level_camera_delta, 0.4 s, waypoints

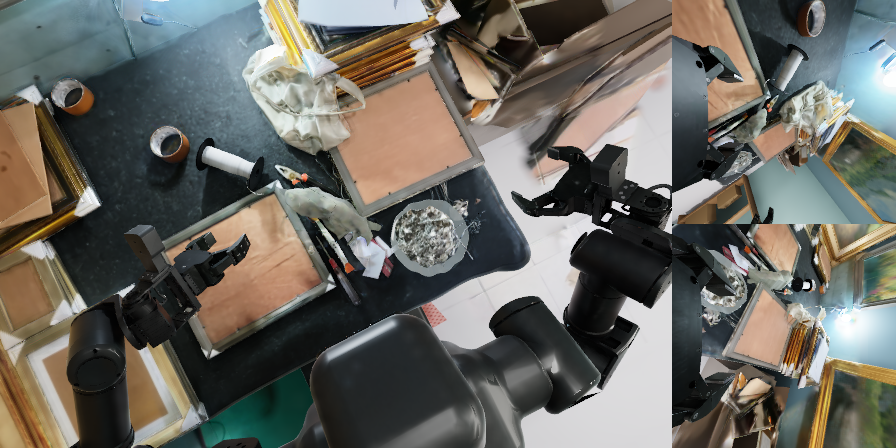R 373 728 212, -60 60 54, 66 -1 75, 107. L -208 764 86, 45 58 68, 84 -53 -11, 92. Camera 967, 0 99 14, 100 0 0

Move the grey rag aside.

L582563554429439497500
